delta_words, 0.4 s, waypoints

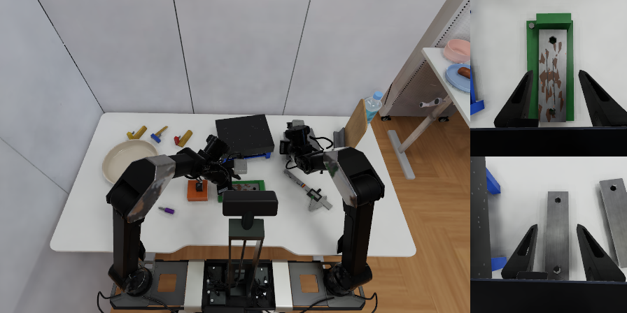R 225 804 605, 1 61 79, 100 0 -1, 51. L 19 791 407, 64 77 3, 4 0 -100, 60. Camera 853, 1 83 56, 100 -1 0

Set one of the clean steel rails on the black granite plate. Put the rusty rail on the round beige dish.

R right 3 down 33 away 7 cw 1 close 1 L right 3 down 31 away 5 tipright 1 open 1
